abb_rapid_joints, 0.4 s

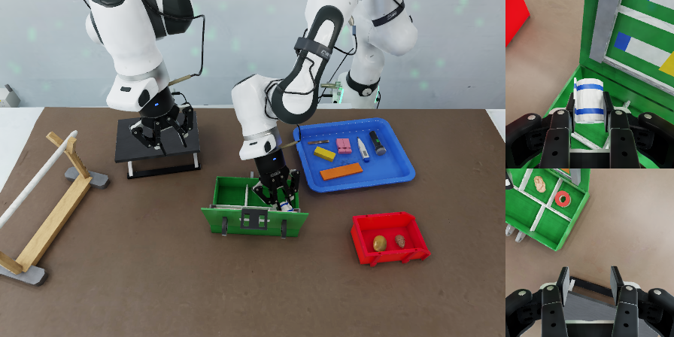R joints 6 -6 13 -116 6 119 -8, 523 -198 249, 10 14 -99, 45 -89 -8, 46. L joints -59 22 15 -111 55 138 -109, 589 72 72, 60 30 -74, 44 -90 -1, 28. Camera 1034 -25 847, -60 1 -80, 1 100 1
T_ROB_R: MoveAbsJ [5.9,-6.2,12.6,-115.9,6.2,118.7,-8.1], vmax, fine, tool0;
T_ROB_R: g_MoveTo 46.3;
T_ROB_L: MoveAbsJ [-58.6,22.4,14.9,-111.3,55.1,138.3,-108.5], vmax, fine, tool0;
T_ROB_L: g_MoveTo 28.5;

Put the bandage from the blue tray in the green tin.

T_ROB_R: g_MoveTo 46.9;
T_ROB_L: MoveAbsJ [-58.3,26.7,15.0,-109.5,55.5,139.8,-110.5], vmax, fine, tool0;
T_ROB_L: g_MoveTo 0.3;
